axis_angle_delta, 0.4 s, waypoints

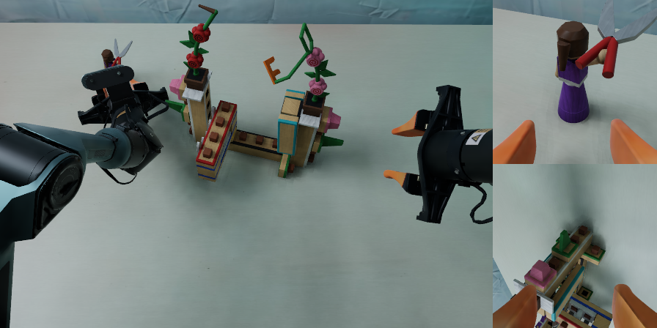R 272 -231 216, 50 28 -82, -87 17 -47, 53. L 525 223 42, 86 33 -39, 35 -94 -1, 51. Camera -11 -3 706, 48 -3 -88, -2 -100 2

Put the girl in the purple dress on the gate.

right position: 0.0 -0.6 -0.4; rotation: -0.95 -0.27 0.18 2.2; gripper: 5.3
left position: 1.5 0.5 -0.2; rotation: -0.45 -0.88 -0.16 0.7; gripper: 5.1
